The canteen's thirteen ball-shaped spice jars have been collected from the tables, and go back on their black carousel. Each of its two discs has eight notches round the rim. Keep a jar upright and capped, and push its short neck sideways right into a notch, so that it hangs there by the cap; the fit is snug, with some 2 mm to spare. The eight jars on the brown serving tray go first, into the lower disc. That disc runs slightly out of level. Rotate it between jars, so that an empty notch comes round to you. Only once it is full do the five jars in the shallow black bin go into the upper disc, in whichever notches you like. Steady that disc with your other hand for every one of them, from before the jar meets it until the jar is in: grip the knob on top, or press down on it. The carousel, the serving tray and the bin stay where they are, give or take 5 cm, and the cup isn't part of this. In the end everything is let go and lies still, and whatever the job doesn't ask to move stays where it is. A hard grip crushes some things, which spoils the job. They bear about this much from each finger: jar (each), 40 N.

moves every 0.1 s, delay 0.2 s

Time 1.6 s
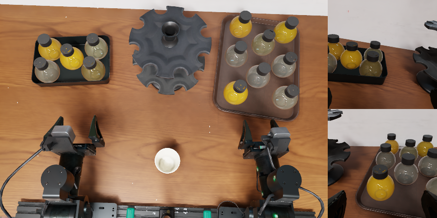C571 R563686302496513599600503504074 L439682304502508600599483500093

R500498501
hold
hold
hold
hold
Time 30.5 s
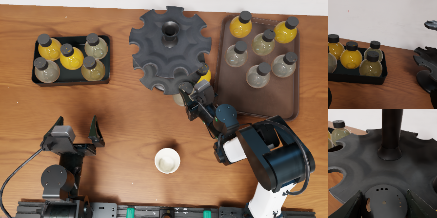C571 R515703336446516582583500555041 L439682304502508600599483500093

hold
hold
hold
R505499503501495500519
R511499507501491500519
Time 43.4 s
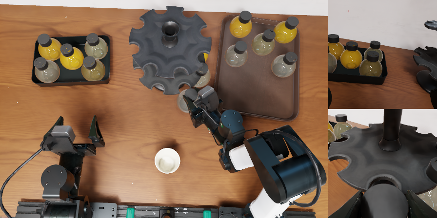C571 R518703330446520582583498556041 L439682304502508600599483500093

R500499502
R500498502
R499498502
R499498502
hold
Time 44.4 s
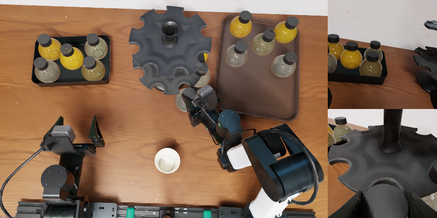C571 R517703331446519582584500555041 L439682304502508600599483500093

R496500506
R495500508501500500500
R496501508
R496501508
R496500508501500500500
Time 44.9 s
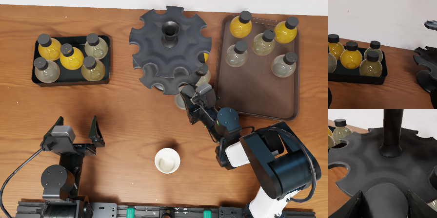C571 R516703333446518582584500555041 L439682304502508600599483500093

R497500507
R497500507
R497500507
R497500506
R498500504
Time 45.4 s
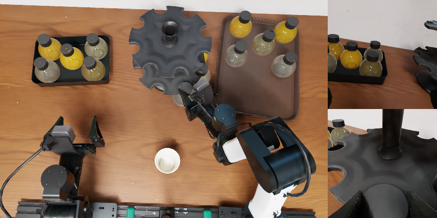C571 R514703336446517583584500555041 L439682304502508600599483500093

hold
hold
hold
R505500504501495500520
R511499507502491500520
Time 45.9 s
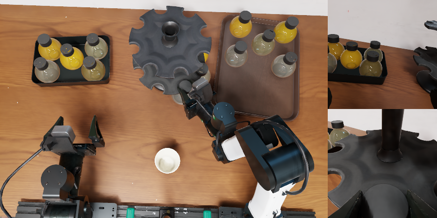C571 R514703337446517583584500555041 L439682304502508600599483500093

R518501511502484500511
R521502512502478499500
R518503512502475498500
R513502508503473499500
R507501504503473499500
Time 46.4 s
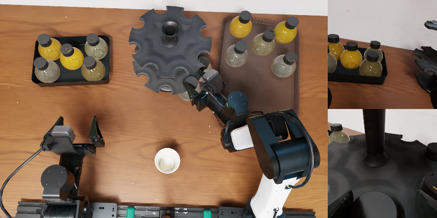C571 R521702344438514577578500562060 L439682304502508600599483500093

R505502503503474499500
R504501503503476499500
R505501503504479500500
R505501502504482500500
R505503501502484500500
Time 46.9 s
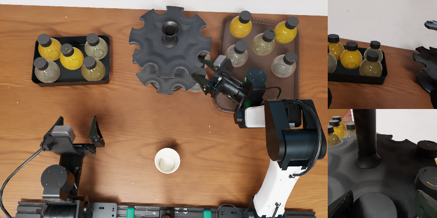C571 R526702351422513561561500579060 L439682304502508600599483500093

R505503500502486500500
R506502500502489500500
R506503498502491500500
R505503497502493500500
R507503493501498500500
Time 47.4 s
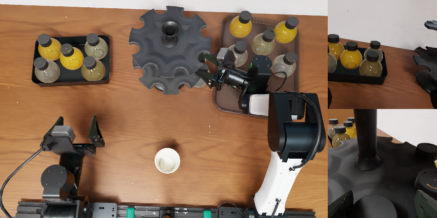C571 R527701356412512546546498589060 L439682304502508600599483500093

R509504489500503500500
R516501487499506499500
R523498485497509499500
R535487489498513498500
R544481491498517497500
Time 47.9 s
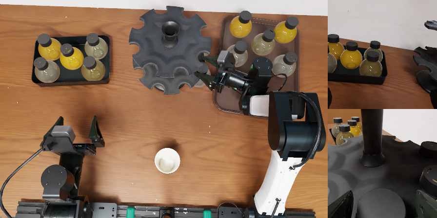C571 R528703353412511546546498589060 L439682304502508600599483500093

R540485493498515497500
R541492499499515497500
R542499504498516497500
R544503505497517497500
R545502509497517497500
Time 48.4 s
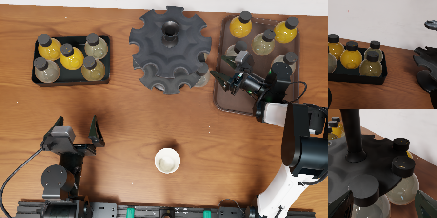C571 R540697352421514559560498580060 L439682304502508600599483500093

R544501511497517497500
R542500513497516497500
R532496511499512497500
R526494514501510497500
R522495514500509497500
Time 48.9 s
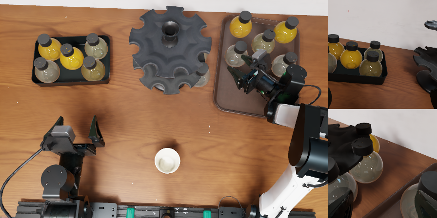C571 R557700357437521575577502564060 L439682304502508600599483500093

R521497514499509498500
R521501512499509498500
R519503510498508499500
R517506508497507500500
R516508507497506500500
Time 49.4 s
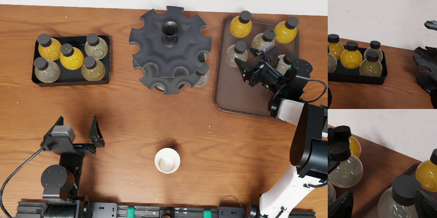C571 R562697362445522580582498557060 L439682304502508600599483500093

R516508506497506500500
R516508505497505501500
R515507505497505501500
R512507503497504501500
R510507500497503501500
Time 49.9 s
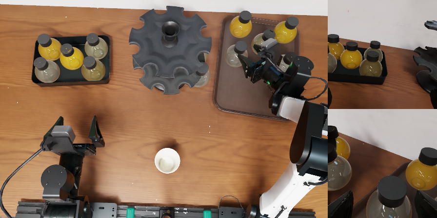C571 R565698365449523583585498553060 L439682304502508600599483500093

R509507499497502501500
R508507498497502501500
R508507499497502501500
R508506499497502501500
R507505499
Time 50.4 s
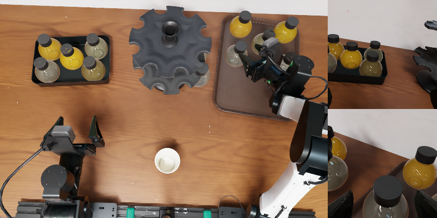C571 R566698366451523584586499551060 L439682304502508600599483500093

R504503499
hold
hold
hold
hold
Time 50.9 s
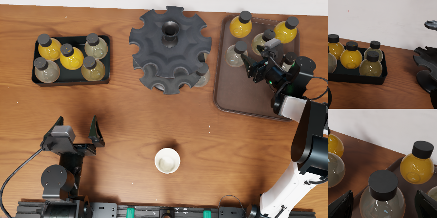C571 R568699366452525584587500550060 L439682304502508600599483500093

R497503505
R494506510
R490509515
R489508516
R485505516
R486501513
R488499511
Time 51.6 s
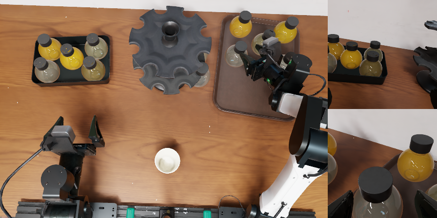C571 R568704370453526584588502548060 L439682304502508600599483500093

R489499510
R488499509
R488500509
R488499509
R488499508
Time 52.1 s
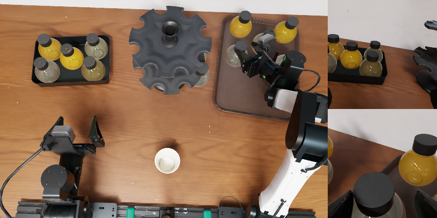C571 R566706374453526584588502548060 L439682304502508600599483500093

R490497506
R491496504
R492496503
R492496502
R492496502
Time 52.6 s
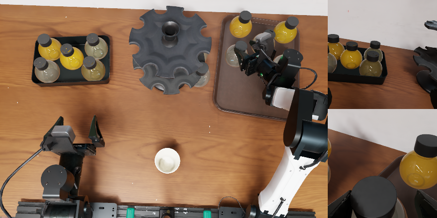C571 R565707375453526584588502548060 L439682304502508600599483500093

R493497502
R495498501
R498499500
hold
hold
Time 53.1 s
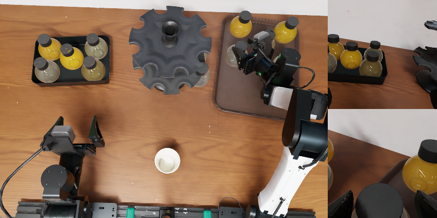C571 R563706376452525584587501549060 L439682304502508600599483500093

hold
R500500500500500500495
R500500500500500500495
R500500500500500500490
R500500500500500500490
R500500500500500500490
R500500500500500500490
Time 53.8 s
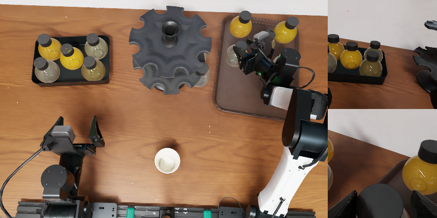C571 R563706376452525584587500549049 L439682304502508600599483500093

R500500500500500500490
R500500500500500500490
R500500500500500500495
R500500500500500500495
R500491499500500500495
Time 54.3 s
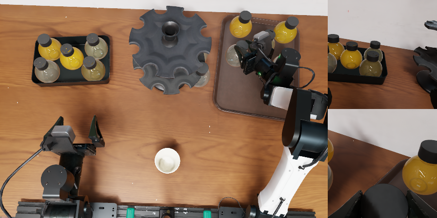C571 R563705376452525584587500549041 L439682304502508600599483500093

R500482499500500500505
R497470487501499500500
R493457474
R490462462504498500500
R487474457504498501500
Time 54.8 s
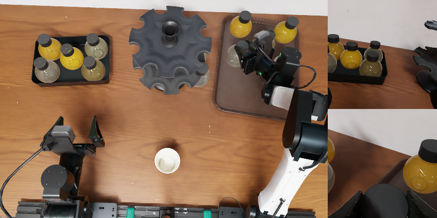C571 R563704375453527584587502549041 L439682304502508600599483500093

R486491454502498501500
R488498464
R487496466
R485493463503498501500
R482495457502498501500
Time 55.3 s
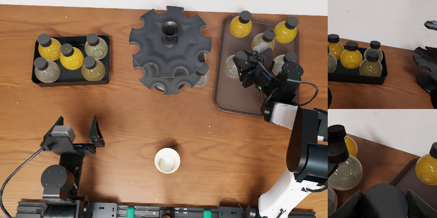C571 R559698360452525584587501549041 L439682304502508600599483500093

R487496468
R484496470
R481496467502499501500
R477498461
R485499471
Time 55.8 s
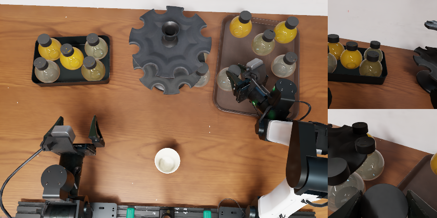C571 R551699348449523583586501552041 L439682304502508600599483500093

R484499473
R480499471502501501500
R474500465
R483501475
R482501480
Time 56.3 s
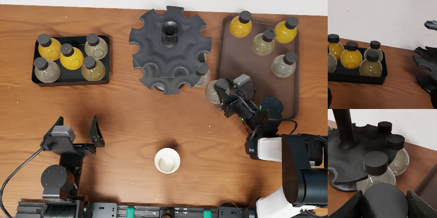C571 R542699337447521582584500554041 L439682304502508600599483500093

R477500483502503501500
R471502481
R482506486499503500500
R488511495496504500500
R490509501498504500500
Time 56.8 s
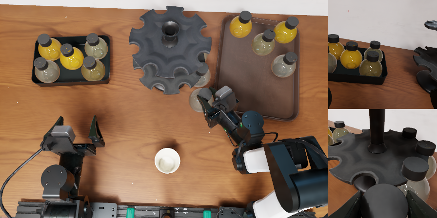C571 R527699328444517581582499557041 L439682304502508600599483500093

R488507504499503500500
R489502507
R491497508
R493497507
R494498506
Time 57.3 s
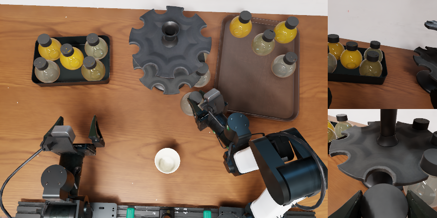C571 R521703328445520581583500556041 L439682304502508600599483500093

R495498506
R494497505
R494497505
R496498504
R499498503
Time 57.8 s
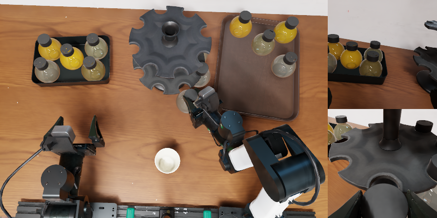C571 R518703330446519582583500555041 L439682304502508600599483500093

R501498502
R501498501
R500498501
R500498501
R500497501
R500498501
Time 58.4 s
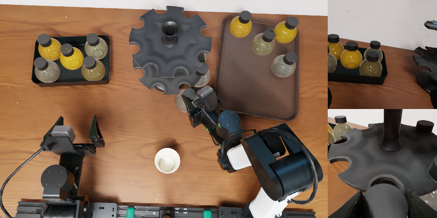C571 R517704331446519582584500555041 L439682304502508600599483500093

R500498501
R500498501
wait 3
R499498503501499501500
R497497506
R496498508
R496502509501499500500
R495501510
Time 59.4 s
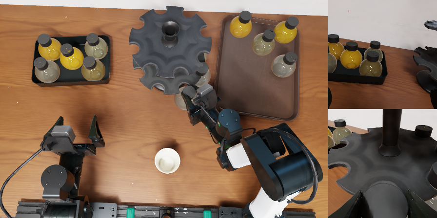C571 R517702332447517583584500554041 L439682304502508600599483500093

R495501509
R496499507
R496499507501499501500
R495499508
R495499507
